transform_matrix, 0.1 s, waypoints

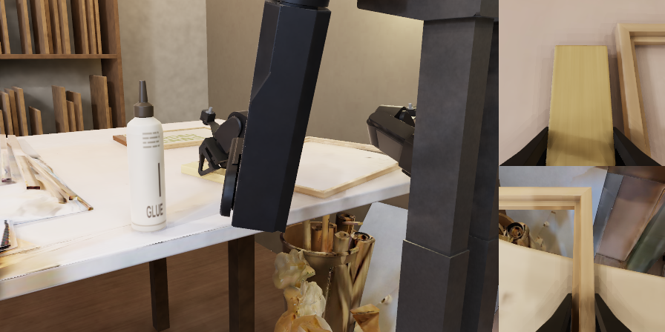R 281 -412 13, 16 -67 -72, -97 -23 0, 17. L 462 93 20, 69 16 -71, 23 -97 0, 46. Camera -461 598 280, 81 -54 -23, -56 -83 0
right matrix: 0.166 -0.974 0.158 0.281 -0.702 -0.229 -0.675 -0.412 0.693 0.001 -0.721 0.013; gripper: 0.017
left matrix: 0.692 0.226 0.686 0.462 0.159 -0.974 0.160 0.093 0.705 -0.001 -0.710 0.020; gripper: 0.046

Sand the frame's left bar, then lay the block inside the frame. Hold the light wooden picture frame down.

right matrix: 0.166 -0.973 0.160 0.281 -0.702 -0.230 -0.674 -0.412 0.693 0.000 -0.721 0.013; gripper: 0.010
left matrix: 0.687 0.237 0.687 0.478 0.174 -0.971 0.161 0.092 0.705 0.009 -0.709 0.024; gripper: 0.038
